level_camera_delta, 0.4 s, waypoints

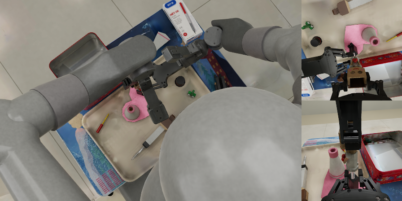R -22 1155 238, -83 26 -49, -51 0 86, 19. L -37 1065 229, 0 100 1, -88 0 -47, 36. Camera 1241, 0 99 16, 100 0 0

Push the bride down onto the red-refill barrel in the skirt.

R562468566503490496501 L499448500500500500488
